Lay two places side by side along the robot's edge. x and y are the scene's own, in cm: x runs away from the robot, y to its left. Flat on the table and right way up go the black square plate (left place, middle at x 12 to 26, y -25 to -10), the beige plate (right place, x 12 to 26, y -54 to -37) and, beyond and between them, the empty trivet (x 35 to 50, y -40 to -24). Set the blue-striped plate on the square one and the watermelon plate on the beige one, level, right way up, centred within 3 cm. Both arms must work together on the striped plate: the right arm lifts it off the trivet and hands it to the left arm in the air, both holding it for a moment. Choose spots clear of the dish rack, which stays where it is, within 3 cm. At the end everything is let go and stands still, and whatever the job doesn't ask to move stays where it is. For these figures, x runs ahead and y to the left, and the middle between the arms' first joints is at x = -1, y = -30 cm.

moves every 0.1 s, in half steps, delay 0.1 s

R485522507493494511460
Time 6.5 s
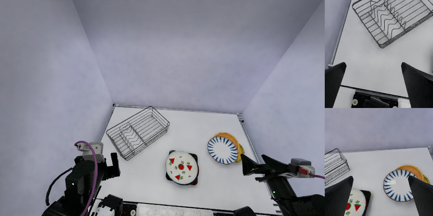C547 R592627312496495600599517505092 L440646311490545589599499512092

R469544515486488519460
R455568518478484528460
R445578519475480534482
R449566515479484532487
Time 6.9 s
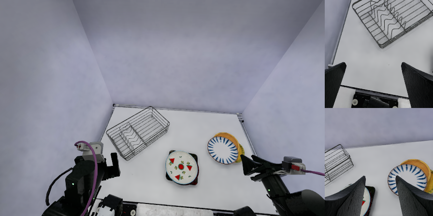C547 R588636314490503599596525509041 L440646311490545589599499512092

R453566510479486532495
R451566508477486532500
R456558506479490530500
R454560502477492532500
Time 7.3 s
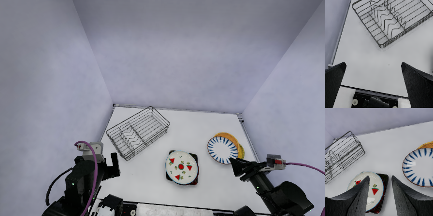C547 R581648316482514597592538511036 L440646311490545589599499512092

R450562499475490532500
R456562500476494528500
R464566499474498528500
R459568496472498529500
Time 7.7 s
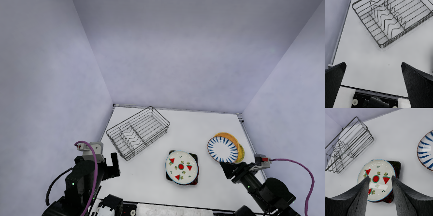C547 R573658315472524593585551513036 L440646311490545589599499512092

R463562495474498528500
R463566491472498527500
R463566489470500527500
R459564486472498527500
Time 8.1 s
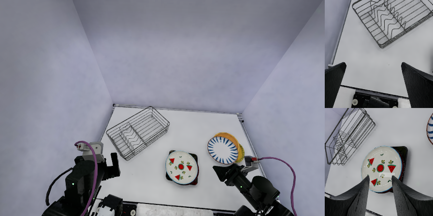C547 R568669313467534588579561506036 L440646311490545589599499512092

R456568480470498527500
R460570478470500525500
R464564479472502525500
R468564479470504523500
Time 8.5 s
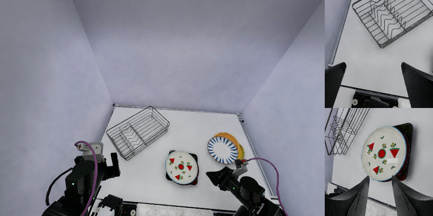C547 R561682308460545579573568498036 L440646311490545589599499512092

R472566476470506523500
R472564474470506523500
R471564472472506521500
R474554476476506518500
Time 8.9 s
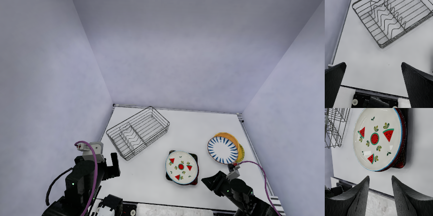C547 R558695303457556571569571486036 L440646311490545589599499512092

R476544482480506518500
R481534490483506516500
R486520497489506513500
R482512504495504510500
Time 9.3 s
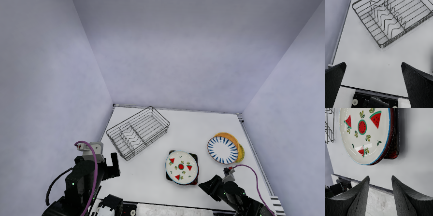C547 R556703300456562565566572477036 L440646311490545589599499512092

R481508510497502508500
R481510512499502506500
R483508514501502506500
R483504516503502508500
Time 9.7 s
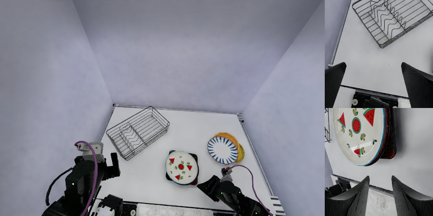C547 R554706300456564563566571474036 L440646311490545589599499512092

R483502516503502510500
R483502516503502508500
R485500513503502508500
R489494513503502508500
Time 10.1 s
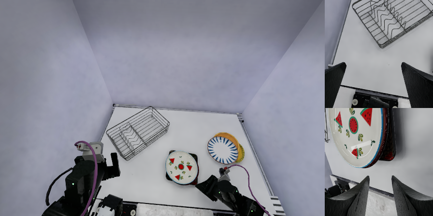C547 R553709301456564562565571473036 L440646311490545589599499512092

R491490511505502508500
R493488511505502508500
R495490509505502506500
R497492506502502504500
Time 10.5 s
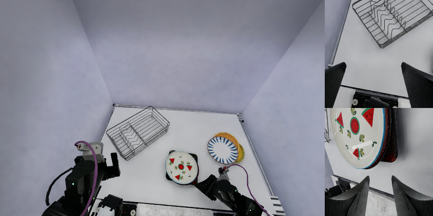C547 R552708302454563563564572474036 L440646311490545589599499512092

R499494506
R498496504
R500498504
hold
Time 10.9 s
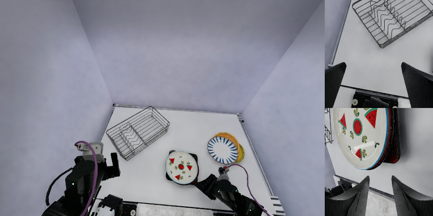C547 R551707302454562564563573474036 L440646311490545589599499512092

hold
hold
hold
R487502517497508512500
R477504534494516525500
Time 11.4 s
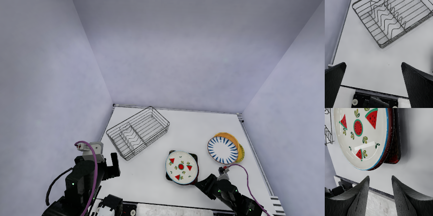C547 R551707303454562564562574474036 L440646311490545589599499512092

R472512541487524533500
R470512541485526537500
R467500537487526539500
R467494537489524539500
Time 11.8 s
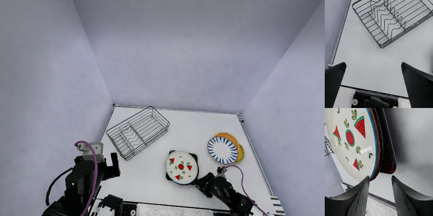C547 R549714307456564562550575458036 L440646311490545589599499512092

R474486528495518531500
R482496524496514522500
R489502515497508514500
R491506511497506508500
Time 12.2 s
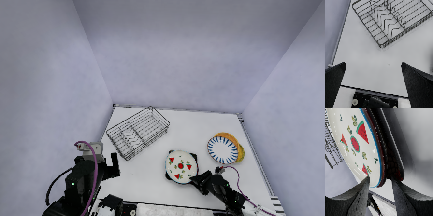C547 R546714311454561564538579452036 L440646311490545589599499512092

R491504513499504506500
R491506511
R493508507
R494504505
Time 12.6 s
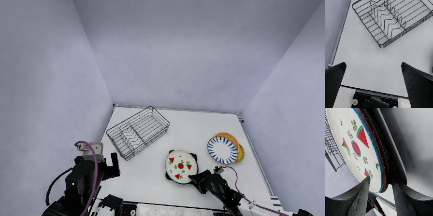C547 R545715313454561564535579450036 L440646311490545589599499512092

hold
hold
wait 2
R501506494498498496493
R503510492498498496494
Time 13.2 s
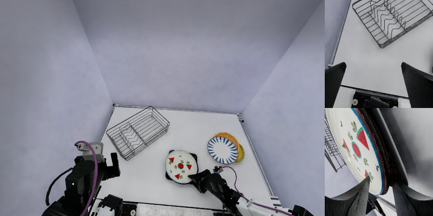C547 R545716313454561564534579450034 L440646311490545589599499512092

R503508494498498496466
R504506496498498496470
R502504496500498498481
R500500498500498498486
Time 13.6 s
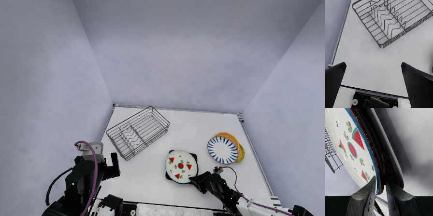C547 R545717313454562563535578449015 L440646311490545589599499512092

R500500498500498498486
R500500500502500498486
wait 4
R493472513509502507490 L511502515496504504460
R484444524515502515490 L521506532493510507460
R475422534522502522490 L526508544489512511460
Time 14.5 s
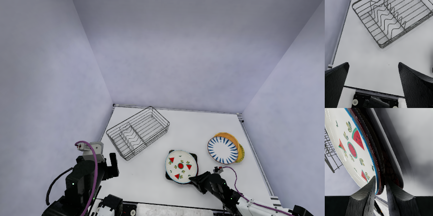C547 R545717312454563563536578449015 L443647312495546589600500505054

R468396543531504529490 L531512555485508515485
R457368552537504537490 L546510562487514517490
R457368552537502537490 L537500549495514512500
R457372554537504537490 L517488533505504506500
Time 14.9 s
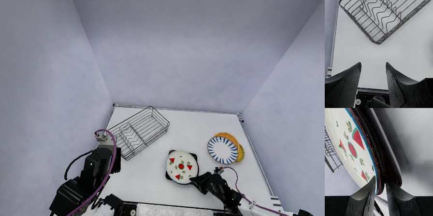C547 R546716312454563563536578449016 L450652319499558582599509495040

R451354563542504542490 L509484531507500505500
R449356561542504540490 L506480524508500503500
R451356563542504540490 L506480522508500503500
R451358561542504540490 L502480518510498501500
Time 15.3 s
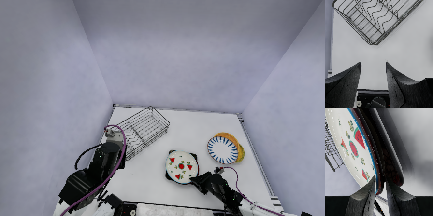C547 R546715312454562563536578449016 L451653321498559580599511495040

R453358560540504541490 L497476512512498501500
R453360560540504541490 L495474510512498499500
R453360560540504541490 L495476509512498501500
R453366556540504539490 L495478509510498499500
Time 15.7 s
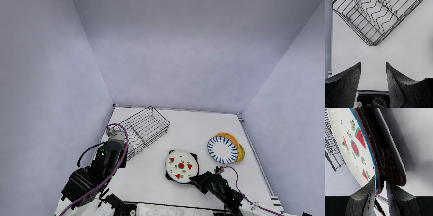C547 R545713313453560565534580451016 L451652322498558581599511494040

R455354552542502542490 L522490520505506506500
R462368546540502541490 L522496516501506506500
R464356547542504544490 L545512528493514513500
R464354543542504544490 L551526534487514515500
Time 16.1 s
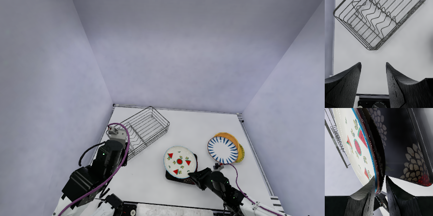C547 R542705316450552569529585456016 L454651324500557583599514490040

R467348539542502544490 L564532536486518519500
R471360535540502541490 L549524526489514515500
R475352534540504541490 L552524521491516515500
R476354528540502541490 L552522519493514515500
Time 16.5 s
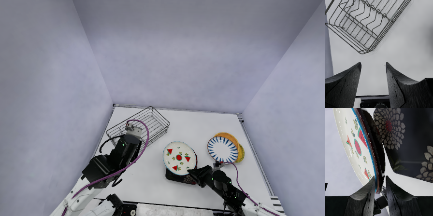C547 R540697318447545572523589462016 L464657329502564577595522479040

R484352526535502535490 L566528518493518517500
R494352521531502527490 L578536517492522521500
R499354516526500522490 L577542513492522523500
R510376521523496512490 L575546507492522525500
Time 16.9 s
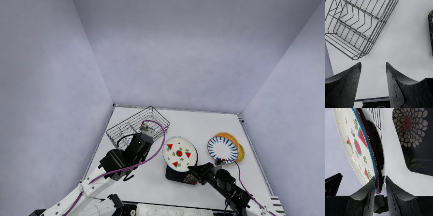C547 R540685320445538575518593467016 L475662332504567574589530467040

R519404528520490502490 L572540501496520522500
R523432530518484494490 L574542499496520524500
R528460526513480489490 L574544493496520524500
R530474521509476487490 L571546490498520524500
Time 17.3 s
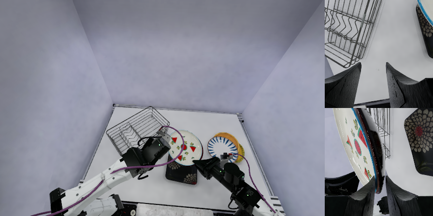C547 R548679325449540576522592466016 L488669332506570571580539455040

R528480518509470487490 L569548484498520524500
R509472511511472493490 L543532490500514518500
R513468507512468499490 L543534486502514520500
R520464502510466503490 L545536482502514520500
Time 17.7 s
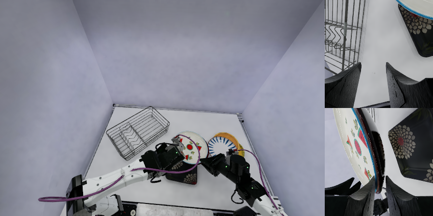C547 R557683327453551572532586460016 L499676329508572569570545445040

R530464501509462505490 L556544475502518524500
R520464504510468505490 L542540478502516520500
R524462500513470509490 L538542474502514522500
R528458494513468515490 L536540473504516522500
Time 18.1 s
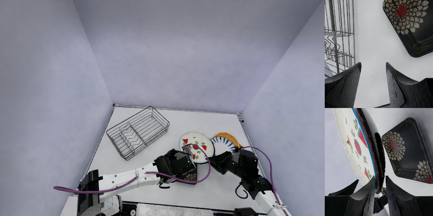C547 R567683329453556569535583457016 L508682325509572569560551438040

R539454488510466521490 L543550464504518526500
R526456494512470519490 L532544471504516522500
R513456493516472519490 L529542467504516522500
R501458486518470520490 L529540467508516521500
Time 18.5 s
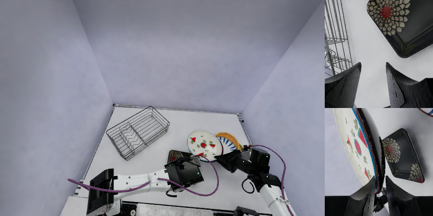C547 R579680331454556569533583455016 L516689319510572569548557433040

R500458480516470525490 L534552459508518525500
R495460484514472525490 L525546466506514524500
R483464487514474523490 L521546462506516524500
R465468485512470523490 L519540462510516521500
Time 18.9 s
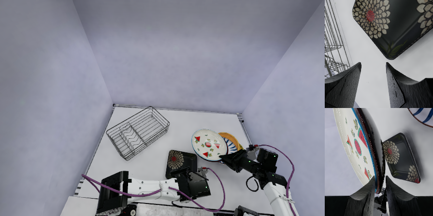C547 R584678330454554571533584457016 L522696312510572569535562430040

R456470482510470525490 L526546453512518523500
R458470484510470525490 L517540462510514521500
R461470485510472525490 L511542465508514521500
R461470487510474523490 L504536476508512517500
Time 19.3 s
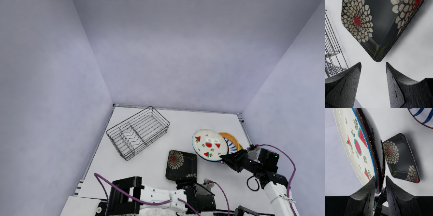C547 R583678330451553569533585458016 L527703304512570570523567429040

R465468487510476521490 L504534478510512517500
R469468489512480519490 L502538478510512517500
R473470488512482517490 L500534478508510517500
R477474490509484515490 L493530493507506515500
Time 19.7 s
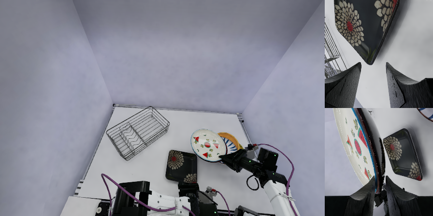C547 R581677330446550568531587461016 L530708301515569571516569429040

R479480490507486511490 L487524507507502513500
R483486491503490510490 L485522513507502513500
R489492493501494508490 L483522516507502513500
R493498495 L480526518505500516500
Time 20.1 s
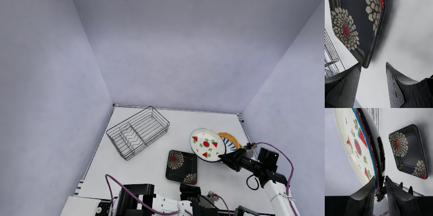C547 R579674329441545567529589466016 L532710300517568571513570430040

R498500496 L474530518506500518500
R500504498 L470528519506498518500
R500506498 L468522519505498516500
R500506498 L465518517505496516500
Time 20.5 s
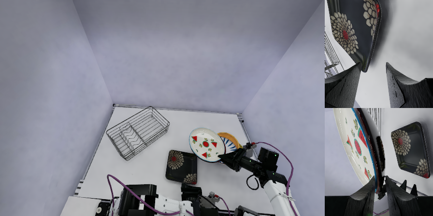C547 R578674329439544566529590467016 L534712300518568571512570430040

R500506498 L463518517503496516500
R502504498 L461516516503496516500
R502506498 L461516516503496516500
R502506498 L465516513503496516500
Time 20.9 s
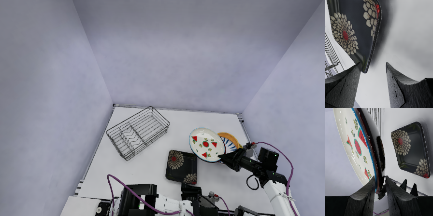C547 R578674329439544566529590467016 L532713301516568572511571430040

R500504498 L477508508503498512500
R500506498 L484504503503498508500
R500504498 L488500501501500506500
R502504498 L492500499
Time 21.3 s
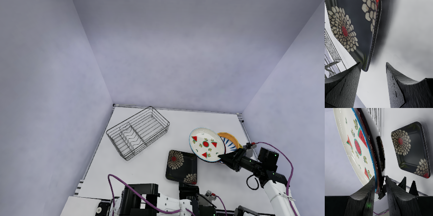C547 R578674329439544566528590467016 L530714302512567573509572432040

R500504498 L496500498
R500504498
R500504498
R502504498
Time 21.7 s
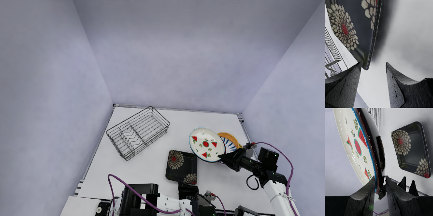C547 R578674329439544566528590466016 L529714303511567573507573432040

R502504498
R500504498
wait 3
R502504500
R502504502 L507508509498504500500
R502504502 L512516519494510503500
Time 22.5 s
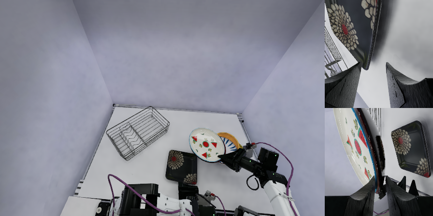C547 R578674328439544566528590466016 L529714303511567573507573432040

R500504500 L513526529497514508500
R500504500 L515532533497518512500
R500504500 L519536528497520514500
R502504502 L518538522497520514500
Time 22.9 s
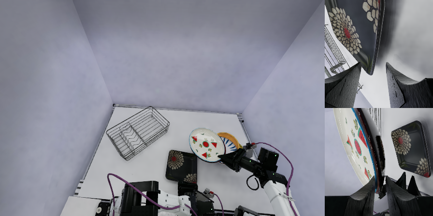C547 R578674328439544566528590466016 L529716308511567573499574432040

L515534515495516510500
L515528513494512505500
L515524511494508501500
L515524509496506498500
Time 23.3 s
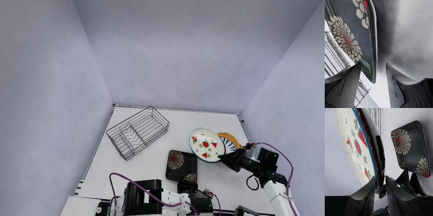C547 R578674328439544566528590466016 L529719311511568573490573433040

L513528509496504500490
L511528509494504501490
L509526509494502499492
L509520505494502497489
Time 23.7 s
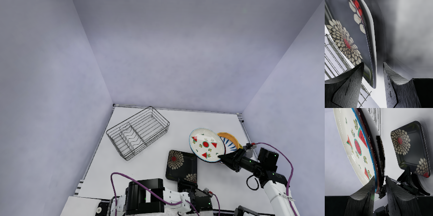C547 R578674328439544566528590466016 L530721312511568573488573433031

L510516501494502497489
L510514497494502497492
L510514495494502497500
L510514495494502497500
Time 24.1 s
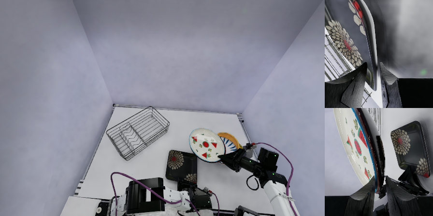C547 R578674328439544566528590466016 L530722313511568573488573433020

L510514495496502496500
L508512497
L504506500500500498494
L502500504502500498495
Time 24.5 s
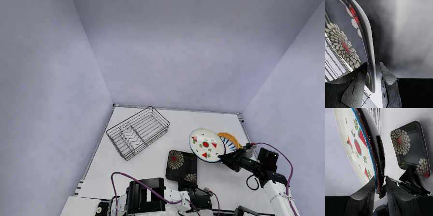C547 R578674328439544566528590465016 L531723313512569572488573432019

L500500502502498500481
L498498504502498500484
L498498502502498500491
L498498502502498500493
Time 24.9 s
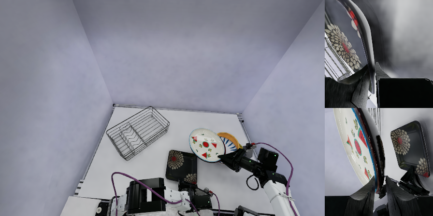C547 R578674328439544566528590465016 L531723313513568572488573433008

L498498502502498500493
L498498502502498500493
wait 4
L501470512512496497493
L502440524526494494493
L503426530531492491493
L500402526530492493494
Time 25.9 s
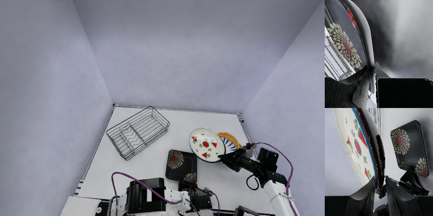C547 R578674329439544566528590466016 L531722314512566575489575435007

L500380522530494493494
L483358516530492493494
L473338508531492489494
L481348510531492485494
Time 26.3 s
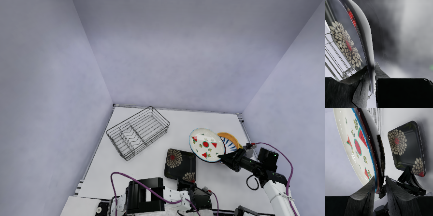C547 R578674329439544566528590466016 L527717314508565575487576436007

L487368511531494485494
R494516482494496501490 L466402503529494489494
R491532465488492501490 L441424491526494494494
R487546449484488501490 L418432483526492494494
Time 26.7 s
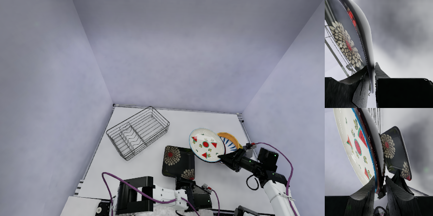C547 R578675328439545566529589466016 L523709313508563577491578438007

R479554428478482504490 L408432482525492492494
R474554412479478508490 L410436486527492490494
R469550400479474512490 L411442488527492490494
R468532417483478516490 L435442496527494492494
